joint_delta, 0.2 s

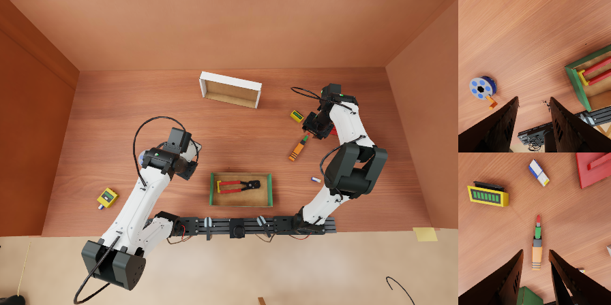R joints -10 113 89 -64 0 26, 371 -320 81, 2 0 -100, -60 -80 -1, 39. L joints -18 70 56 -65 -3 14, 218 190 135, 19 -1 -98, -51 -85 -9, 47. Camera 39 25 878, 30 0 -95, -1 -100 0

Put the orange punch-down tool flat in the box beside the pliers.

R490513517490501500501 L595451476526545511494
